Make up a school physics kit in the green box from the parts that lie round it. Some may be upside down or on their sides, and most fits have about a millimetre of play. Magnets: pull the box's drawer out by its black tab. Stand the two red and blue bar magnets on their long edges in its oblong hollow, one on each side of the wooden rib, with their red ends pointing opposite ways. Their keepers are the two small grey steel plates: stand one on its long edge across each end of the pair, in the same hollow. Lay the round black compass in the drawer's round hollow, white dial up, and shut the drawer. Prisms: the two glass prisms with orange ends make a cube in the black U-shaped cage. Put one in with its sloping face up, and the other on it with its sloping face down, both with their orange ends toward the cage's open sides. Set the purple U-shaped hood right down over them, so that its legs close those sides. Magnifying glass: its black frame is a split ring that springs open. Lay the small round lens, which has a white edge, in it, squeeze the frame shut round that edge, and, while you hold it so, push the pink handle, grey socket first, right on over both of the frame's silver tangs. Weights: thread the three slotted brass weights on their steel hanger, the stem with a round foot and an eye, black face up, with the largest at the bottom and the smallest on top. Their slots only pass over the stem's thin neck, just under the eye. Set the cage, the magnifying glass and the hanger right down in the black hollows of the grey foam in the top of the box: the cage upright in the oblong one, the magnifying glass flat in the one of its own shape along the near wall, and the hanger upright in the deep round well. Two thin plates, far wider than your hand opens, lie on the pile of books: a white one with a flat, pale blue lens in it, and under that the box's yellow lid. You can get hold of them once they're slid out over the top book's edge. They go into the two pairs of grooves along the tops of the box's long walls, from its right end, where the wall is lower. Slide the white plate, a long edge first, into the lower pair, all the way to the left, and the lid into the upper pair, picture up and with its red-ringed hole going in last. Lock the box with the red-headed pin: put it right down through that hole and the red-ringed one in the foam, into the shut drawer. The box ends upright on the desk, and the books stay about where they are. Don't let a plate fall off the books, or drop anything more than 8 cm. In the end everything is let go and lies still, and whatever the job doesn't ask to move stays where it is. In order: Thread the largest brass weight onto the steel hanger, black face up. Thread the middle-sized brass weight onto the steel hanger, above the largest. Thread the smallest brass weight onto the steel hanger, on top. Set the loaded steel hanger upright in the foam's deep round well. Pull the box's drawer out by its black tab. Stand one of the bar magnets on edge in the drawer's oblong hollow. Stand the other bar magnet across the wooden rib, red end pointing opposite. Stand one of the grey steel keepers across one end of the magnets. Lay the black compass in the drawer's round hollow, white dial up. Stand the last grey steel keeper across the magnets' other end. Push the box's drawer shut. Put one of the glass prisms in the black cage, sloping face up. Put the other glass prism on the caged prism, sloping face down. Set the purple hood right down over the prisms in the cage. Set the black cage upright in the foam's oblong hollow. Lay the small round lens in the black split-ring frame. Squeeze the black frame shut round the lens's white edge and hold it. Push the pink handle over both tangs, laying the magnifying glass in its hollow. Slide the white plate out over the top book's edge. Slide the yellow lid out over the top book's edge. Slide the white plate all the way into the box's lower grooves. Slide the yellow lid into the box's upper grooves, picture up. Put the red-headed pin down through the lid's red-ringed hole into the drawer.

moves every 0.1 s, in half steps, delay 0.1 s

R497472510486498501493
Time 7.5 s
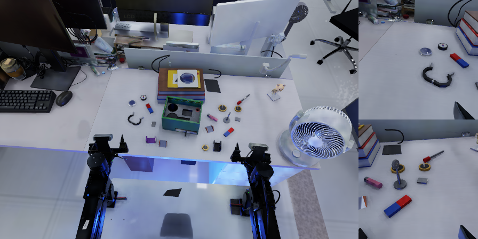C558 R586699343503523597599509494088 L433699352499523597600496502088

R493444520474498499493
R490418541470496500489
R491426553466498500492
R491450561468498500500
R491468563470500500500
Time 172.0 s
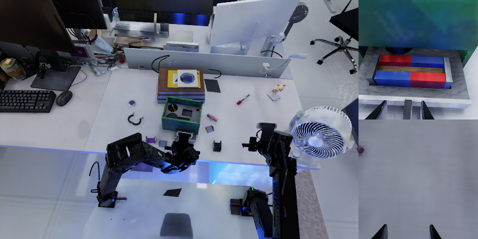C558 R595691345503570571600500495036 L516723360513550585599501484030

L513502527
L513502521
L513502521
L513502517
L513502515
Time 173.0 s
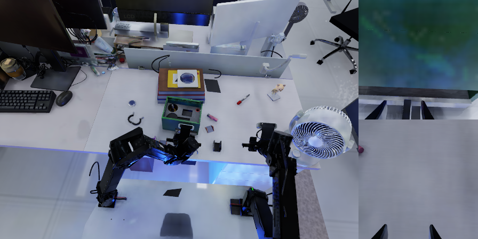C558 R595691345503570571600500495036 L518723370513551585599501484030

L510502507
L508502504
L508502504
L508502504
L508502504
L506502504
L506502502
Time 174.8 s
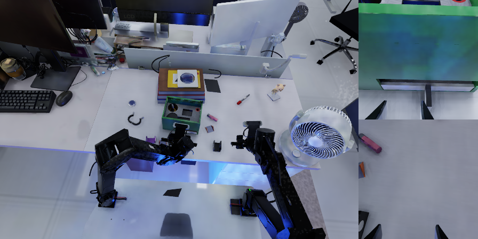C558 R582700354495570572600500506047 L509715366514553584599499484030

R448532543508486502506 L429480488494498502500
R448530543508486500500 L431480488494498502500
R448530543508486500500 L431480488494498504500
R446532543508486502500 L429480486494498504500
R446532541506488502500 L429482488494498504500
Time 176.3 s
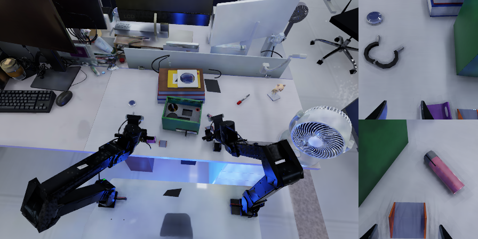C558 R552721376475564572595500533052 L459698360508563577600498491030

R496498500 L431486484490500505500
L437482485492500504500
L441482487492502504500
L445484487492504502500
L453486486494504502500
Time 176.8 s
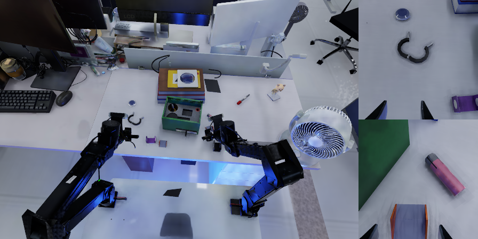C558 R552720376475564573594500533052 L445694358506567574600499493030

L465490488494504502500
L484496493
L486496495
L484494495496502502500
L482492495
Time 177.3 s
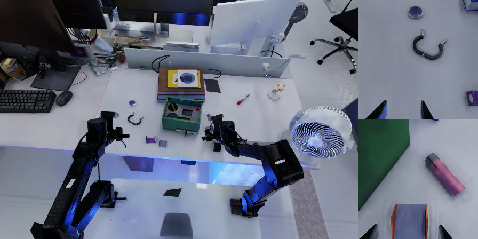C558 R552720376475564573594500533052 L437692357505570572600500493030

L486494495
L488496493
L488496495
L488494495498500500500
L490494497
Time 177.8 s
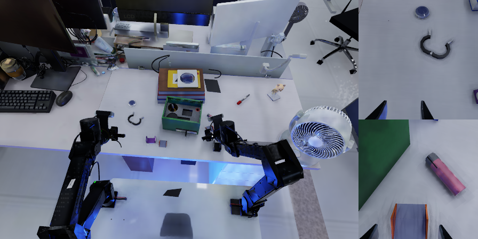C558 R552720376475564573594500533052 L433691356505570571600500493030

L496498496
hold
hold
hold
hold
hold
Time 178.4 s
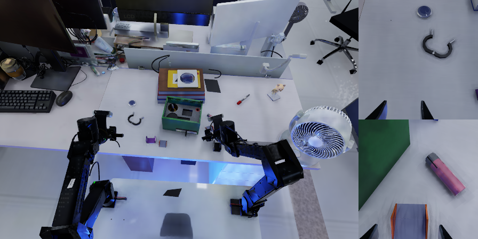C558 R552720376475564573594500533052 L432690356505571571600500493030

hold
hold
R498510504
R496518508
R497518510
R497510510
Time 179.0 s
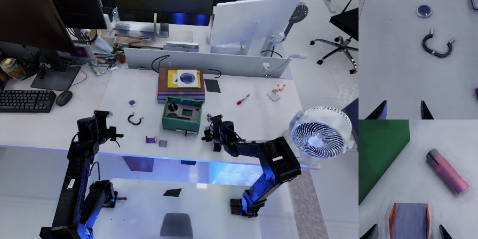C558 R552723376475565572594500533052 L432690356505571570600500493030

R497508512
R497506512
R497508512
R497508512
R499504510
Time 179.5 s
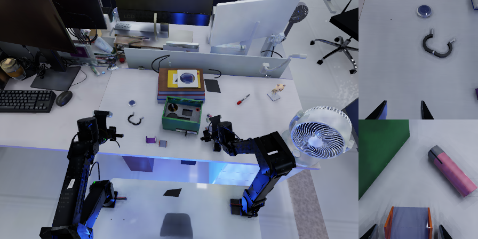C558 R551727378475564572594500533052 L432690356505571570600500494030

R498498506
hold
hold
hold
R500498502500500500477
R500500502498500500477
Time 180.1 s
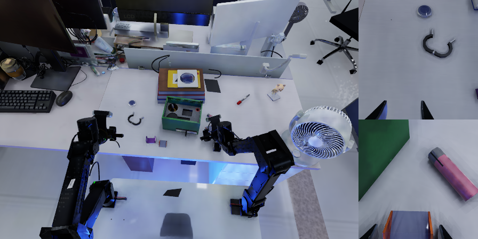C558 R551727379474564573594500534047 L432690356505571570600500494030

R500500500498500500487
R502500500500502500492
R502500500500502500492
R502500500500500500492
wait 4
R506478496494498496490
R512454493487494491490
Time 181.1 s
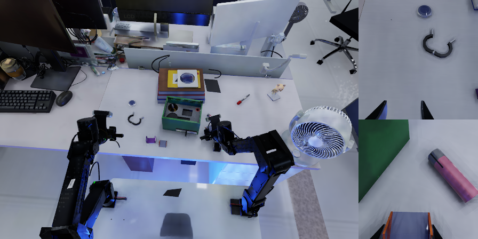C558 R551726379475565572594500534038 L432690356505571570600500494030

R520456491481488481490
R525478485475484475490
R531500476468482472490
R531498476468482472490
R531494478468482472490
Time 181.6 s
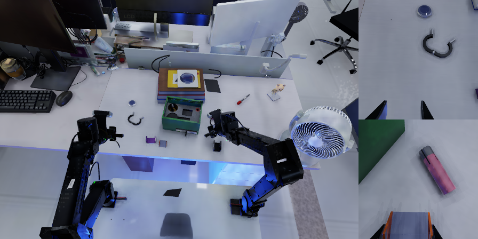C558 R556719377480579558590492543038 L432690356505571570600500494030

R531494478468482472490
R533500478468482472490
R535502476468482472490
R537502478468482470490
R537500478468482470490
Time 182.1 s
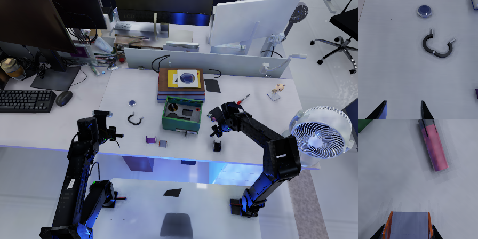C558 R562718373491593536581486557038 L432690356505571570600500494030

R537502476468484470490
R537502476468484470490
R539500476468482470490
R539500476466482470490
R539500476466482470490
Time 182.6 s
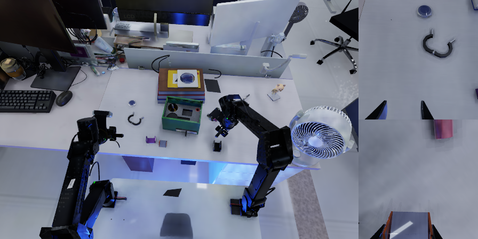C558 R570718370511599511567484572038 L432690356505571570600500494030

R539500476466484470490
R537500474468484470490
R539500474468482470490
R539500474466482470490
R537500476466482470490
